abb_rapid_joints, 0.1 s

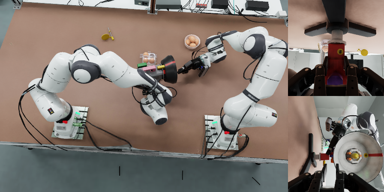R joints -13 47 20 -118 57 89 114, 345 -212 117, -54 83 9, 8 -6 100, 25. L joints -50 44 -43 -109 85 87 28, 240 -15 104, 85 19 -49, -24 97 -4, 36. Camera -302 10 1276, 36 1 -93, 6 -100 1
T_ROB_R: MoveAbsJ [-13.2,46.9,20.3,-118.1,57.0,89.4,113.9], vmax, fine, tool0;
T_ROB_R: g_MoveTo 24.6;
T_ROB_L: MoveAbsJ [-49.8,43.7,-43.0,-109.4,84.5,87.5,28.3], vmax, fine, tool0;
T_ROB_L: g_MoveTo 36.4;

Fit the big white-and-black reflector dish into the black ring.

T_ROB_R: g_MoveTo 24.7;
T_ROB_L: MoveAbsJ [-49.7,44.6,-42.8,-108.9,84.6,88.0,27.8], vmax, fine, tool0;
T_ROB_L: g_MoveTo 26.6;
